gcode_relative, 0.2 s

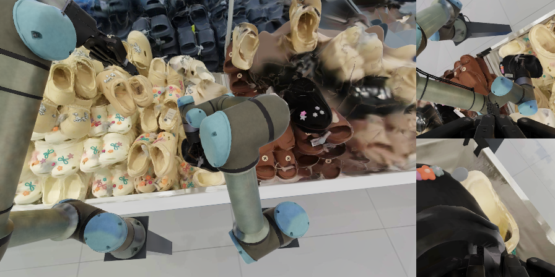R 341 -7 901, -55 -14 -82, -72 58 39, 19. L 343 151 1497, -3 -56 -83, 42 75 -52, 0. Camera -106 -26 1891, 50 -3 -87, -6 -100 -1

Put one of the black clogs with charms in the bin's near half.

T1 G91 G1 X0.2 Y-0.7 Z-1.3 A0.0 B0.0 C0.0 S0.1
T2 G91 G1 X0.0 Y0.0 Z0.0 A0.0 B0.0 C0.0 S0.4
